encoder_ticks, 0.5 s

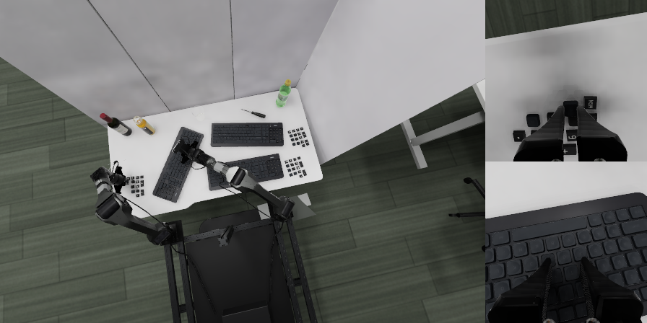R joints 49 150 -122 -4 32 4, 427 166 25, 41 45 -79, 74 -67 1, 30. L joints 33 117 -75 0 53 -50, 306 518 33, -3 0 -100, 100 -8 -3, 13. Camera 49 -102 1230, 20 -4 -98, -19 -98 0
2606,3755,660,1997,2416,2097,30,2419,3374,1199,2049,2648,1479,13

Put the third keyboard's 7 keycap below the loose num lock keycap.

2609,3767,661,1998,2418,2099,31,2419,3378,1211,2050,2627,1470,8
